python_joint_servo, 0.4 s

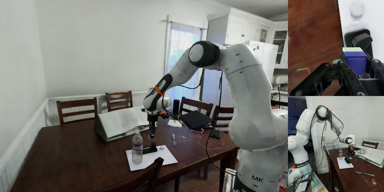R joints -35 31 12 -113 -7 143 -61, 556 -240 101, -1 2 -100, -66 75 3, 32. Camera 89 553 589, 55 -81 -21, -82 -57 2
arm.servo_j([-0.613, 0.539, 0.208, -1.975, -0.114, 2.493, -1.057])
arm.gripper.move(0.032)

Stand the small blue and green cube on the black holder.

arm.servo_j([-0.568, 0.523, 0.239, -2.063, -0.184, 2.578, -1.134])
arm.gripper.move(0.000)
